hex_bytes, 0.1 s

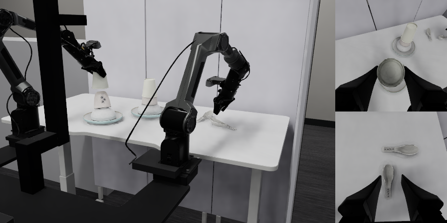R 222 351 1294, -27 90 35, 63 -11 77, 48. L -299 215 1384, 49 72 50, 71 1 -70, 58. Camera 426, 0 27 96, 100 -1 0

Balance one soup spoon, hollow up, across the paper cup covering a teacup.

80080080080080080084C80080080080080080070A
